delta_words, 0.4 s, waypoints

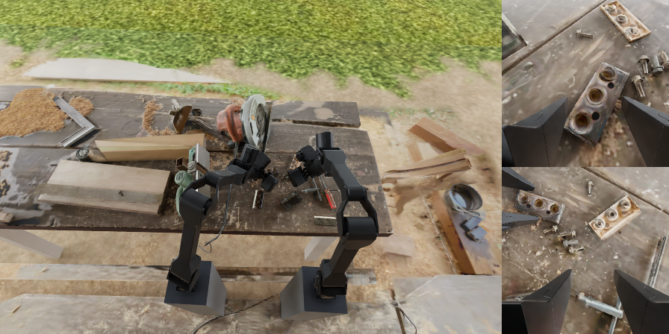R 215 884 529, -22 91 35, 87 2 50, 41. L 71 951 575, 55 70 46, 65 -1 -76, 52. Camera 965, 1 85 53, 100 -1 0

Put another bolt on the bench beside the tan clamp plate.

R left 28 down 27 away 6 tipnear 1 ccw 10 L right 0 tipaway 0 close 52
